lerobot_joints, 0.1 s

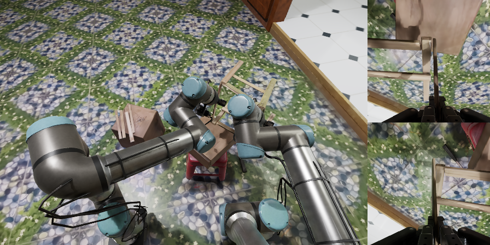R joints 92 -123 123 -111 -122 32, 335 -305 612, 32 -51 -80, 63 74 -23, 8. L joints 31 -88 104 -144 -79 -19, 482 -139 599, 47 -41 -78, 61 79 -6, 9. Camera -127 20 1312, 57 0 -82, -3 -100 -2
{"right_j1.pos": 92.0, "right_j2.pos": -122.6, "right_j3.pos": 123.3, "right_j4.pos": -111.1, "right_j5.pos": -121.8, "right_j6.pos": 32.2, "right_grip.pos": 10, "left_j1.pos": 30.6, "left_j2.pos": -87.5, "left_j3.pos": 104.0, "left_j4.pos": -143.8, "left_j5.pos": -79.2, "left_j6.pos": -18.9, "left_grip.pos": 10}

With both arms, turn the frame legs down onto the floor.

{"right_j1.pos": 74.7, "right_j2.pos": -126.8, "right_j3.pos": 119.1, "right_j4.pos": -110.9, "right_j5.pos": -114.3, "right_j6.pos": 13.3, "right_grip.pos": 0, "left_j1.pos": 26.5, "left_j2.pos": -82.1, "left_j3.pos": 89.8, "left_j4.pos": -132.9, "left_j5.pos": -77.0, "left_j6.pos": -23.8, "left_grip.pos": 0}
